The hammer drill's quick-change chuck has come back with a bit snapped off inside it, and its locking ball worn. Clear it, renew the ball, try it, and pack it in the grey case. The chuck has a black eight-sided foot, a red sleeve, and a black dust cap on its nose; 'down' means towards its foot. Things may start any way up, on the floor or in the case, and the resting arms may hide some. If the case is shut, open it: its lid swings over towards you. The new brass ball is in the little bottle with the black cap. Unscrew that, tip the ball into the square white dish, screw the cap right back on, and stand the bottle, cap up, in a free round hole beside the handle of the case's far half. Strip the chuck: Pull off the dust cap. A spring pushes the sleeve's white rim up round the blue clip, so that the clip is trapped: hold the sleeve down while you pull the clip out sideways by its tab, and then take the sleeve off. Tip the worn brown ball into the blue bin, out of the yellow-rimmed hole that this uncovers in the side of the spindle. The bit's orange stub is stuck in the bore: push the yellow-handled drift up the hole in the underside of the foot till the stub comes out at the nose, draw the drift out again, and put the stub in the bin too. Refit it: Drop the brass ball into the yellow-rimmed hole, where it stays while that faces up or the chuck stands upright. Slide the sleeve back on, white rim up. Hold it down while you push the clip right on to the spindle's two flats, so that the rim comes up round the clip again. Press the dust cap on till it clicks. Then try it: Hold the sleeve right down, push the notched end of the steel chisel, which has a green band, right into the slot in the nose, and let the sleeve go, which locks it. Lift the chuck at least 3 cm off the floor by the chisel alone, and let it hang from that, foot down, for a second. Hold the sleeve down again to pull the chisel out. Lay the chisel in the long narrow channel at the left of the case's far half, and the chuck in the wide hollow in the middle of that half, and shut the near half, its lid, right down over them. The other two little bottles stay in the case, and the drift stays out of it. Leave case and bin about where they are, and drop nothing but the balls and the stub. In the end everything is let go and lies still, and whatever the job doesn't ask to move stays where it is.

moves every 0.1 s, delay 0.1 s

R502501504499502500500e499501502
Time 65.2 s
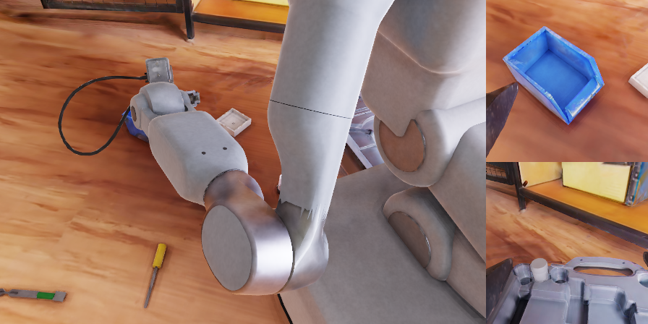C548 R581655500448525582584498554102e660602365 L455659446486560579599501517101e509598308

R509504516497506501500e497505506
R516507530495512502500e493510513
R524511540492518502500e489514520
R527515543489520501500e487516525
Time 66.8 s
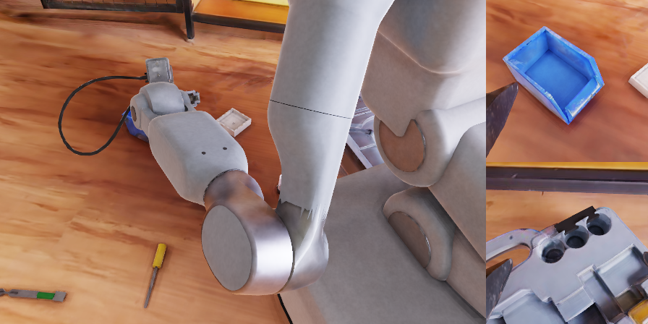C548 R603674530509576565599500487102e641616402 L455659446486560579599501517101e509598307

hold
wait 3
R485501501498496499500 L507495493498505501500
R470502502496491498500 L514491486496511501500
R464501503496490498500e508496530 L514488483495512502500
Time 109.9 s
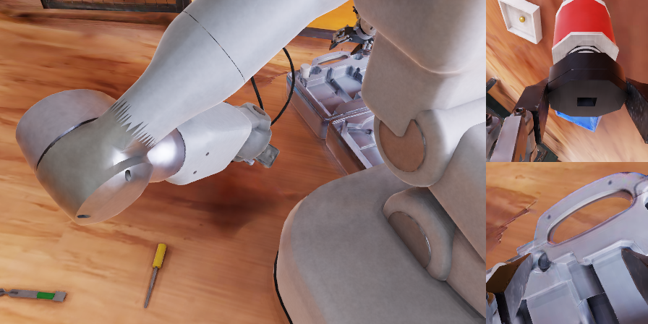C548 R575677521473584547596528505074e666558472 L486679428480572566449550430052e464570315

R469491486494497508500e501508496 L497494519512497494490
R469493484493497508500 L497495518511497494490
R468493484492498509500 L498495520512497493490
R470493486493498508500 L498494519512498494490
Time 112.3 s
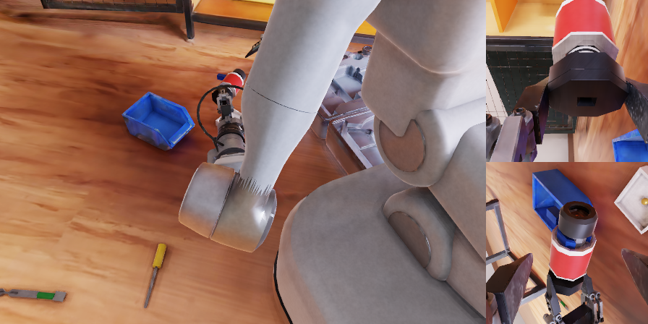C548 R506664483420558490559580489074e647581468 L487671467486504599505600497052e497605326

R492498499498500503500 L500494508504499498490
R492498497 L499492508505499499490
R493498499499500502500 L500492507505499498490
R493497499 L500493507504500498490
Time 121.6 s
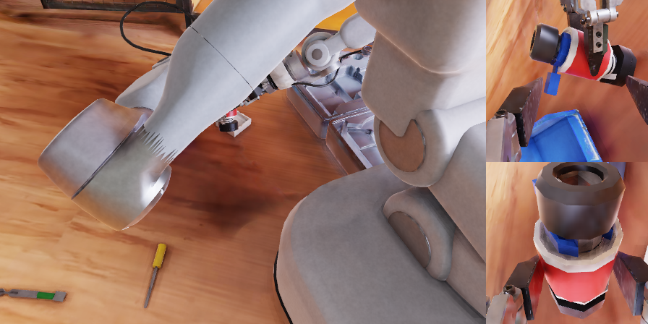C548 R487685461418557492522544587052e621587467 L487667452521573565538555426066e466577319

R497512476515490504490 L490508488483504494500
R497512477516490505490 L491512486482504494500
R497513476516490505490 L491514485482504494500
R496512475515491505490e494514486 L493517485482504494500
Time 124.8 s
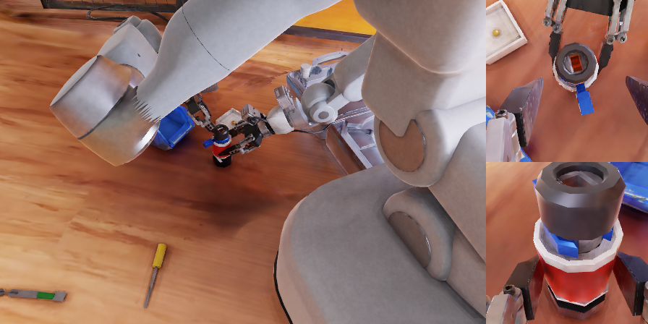C548 R483701442413548494492499600052e613600452 L483677441544589516533500406066e460583344

R504504499 L508511503499486499500
R504504499 L511510505500487498500
R503504499 L511509505500492498500
R503504499 L509509503500496499500
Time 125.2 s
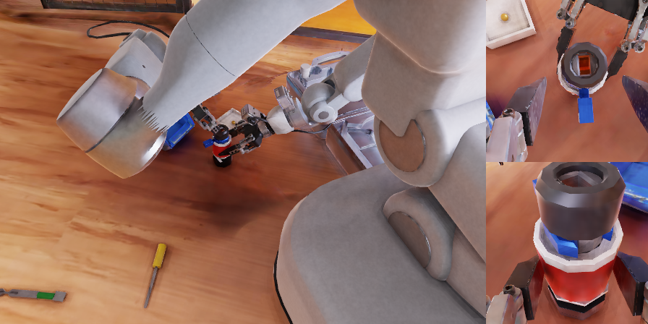C548 R483701442413548494492499600052e613600452 L485683442541588523550499414061e462585341

R504504499 L506508505
R503504499 L505508502500498499500
R503504499 L505507502
R504504499 L505507502500498500500
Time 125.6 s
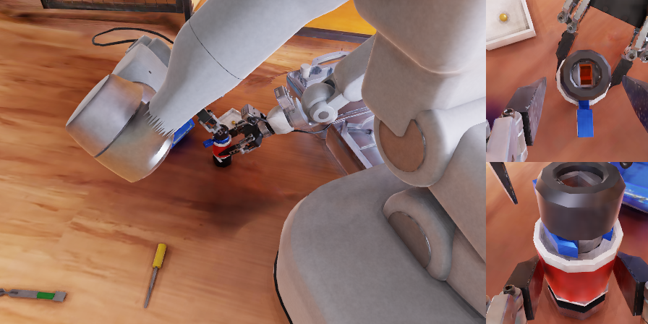C548 R483701442413548494492499600052e613600452 L486685444541588524553499415061e464587342

R503504499 L505507502500497500500
R503504499 L505505501
R504504499 L504503501
R504504499 L502501501
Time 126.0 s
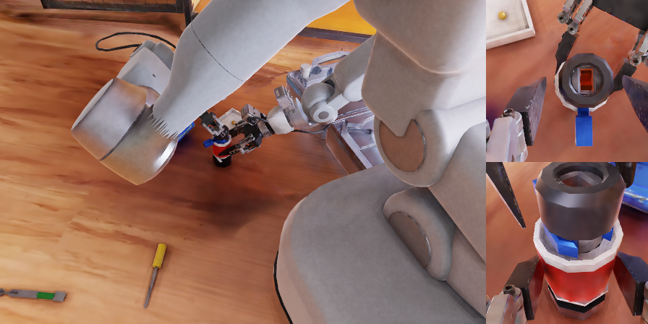C548 R483701442413548494492499600052e613600452 L487687444540588525555499416061e465588342

R503504499 L502500501
R503504499 L502500501
R503504499 L502500501
R504504499 L502500501
R504504499 L502500501
R503504499
R503504499
R503504499
R503504499
R503504499
R503504499
R503503499
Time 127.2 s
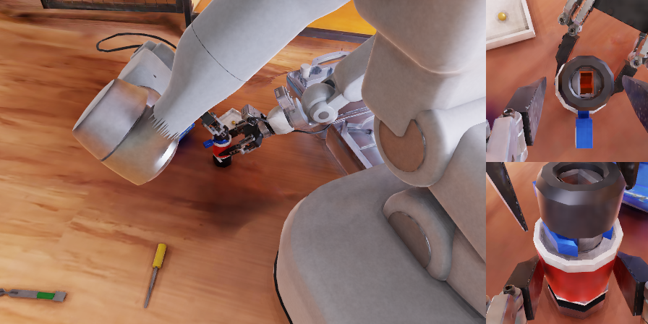C548 R483701442413549494492499600052e613600452 L488687444540588525555499416061e465588342

R502502499
R502502499
R502502499
R502502499
R502502499
R502502499
R502502499
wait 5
L500500500500500500460
L500500500500500500460
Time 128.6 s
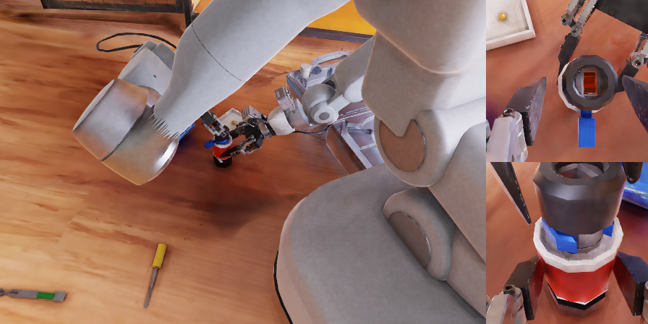C548 R484702442413549493492499600052e613600452 L488687444540588525555499416050e465588342

L500500500500500500460
L498500501500500500462
L498500501500500500462
L499500501500500500462
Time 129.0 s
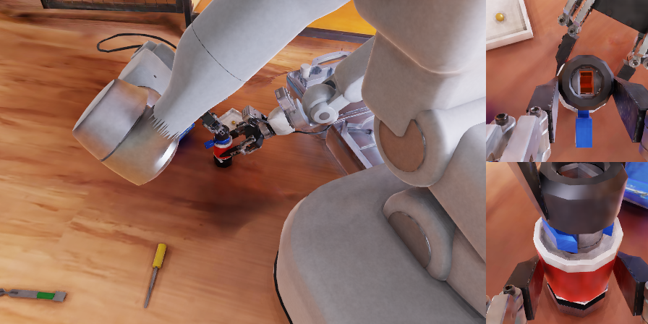C548 R484702442413549494492499600052e613600452 L488687444540588525555498416040e465588342

L499490501
L498481501
L497470488500499502490
L496465475500498503490
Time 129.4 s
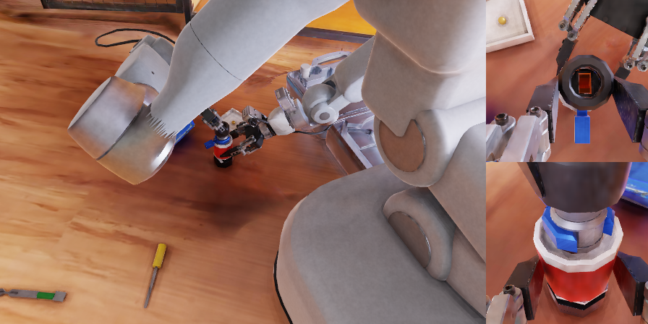C548 R484702442413549493492499600052e613600452 L488683443540588525555498417040e464586340

L497487468500500503490
L498510468500500502490
L498520467499499501490
L496524472
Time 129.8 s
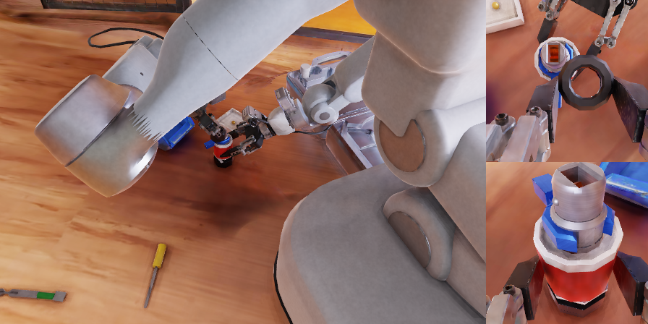C548 R484702442413549493492499600052e613600452 L486680432536590526557501418040e462579330

L496529478
L494534479499499501490
L495536482499499500490
L495536485
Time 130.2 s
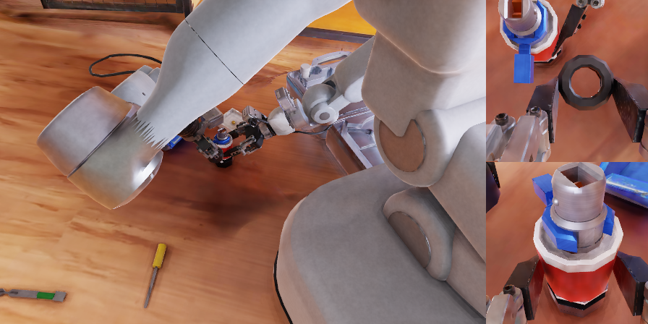C548 R484702442413549493492499600052e613600452 L484691425535590527558502418040e464579326

L494534488499499499490
L495522492
L496519496
L497518500500500499490
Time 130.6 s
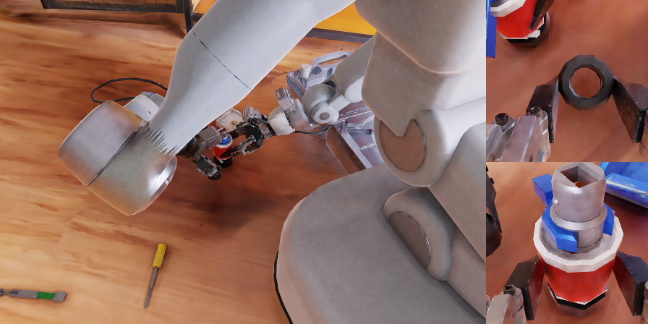C548 R484702442413549493492499600052e613600452 L483702422535589527558501419040e467584327

L499518499
L497515498
L498512499
L498510499
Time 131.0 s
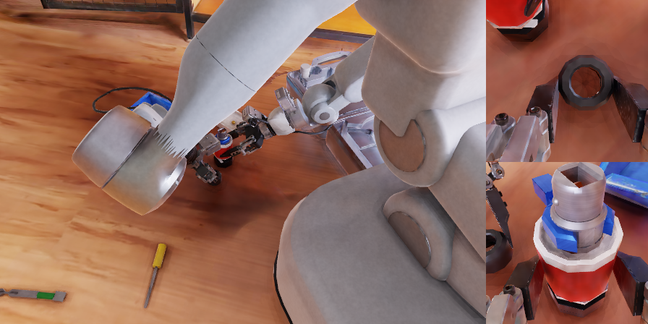C548 R484702442413549493492499600052e613600452 L483708422536589527559501419040e469587330

L498509499
L498508499
L499508499
L499508499500500499490
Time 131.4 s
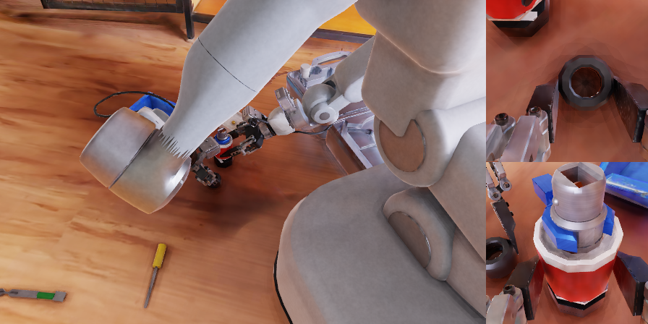C548 R484702442413549493492499600052e613600452 L482711422536589527559501419040e470589332

L499505499
L499502498
hold
hold
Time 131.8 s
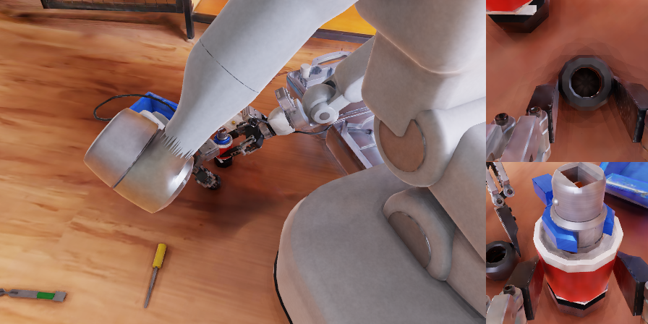C548 R484702442413549493492499600052e613600452 L482713422537589528559501419040e471590332

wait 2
L500501499500501500517
L500501499500501500517
L499500499499500500515
L499500499499500500505
hold
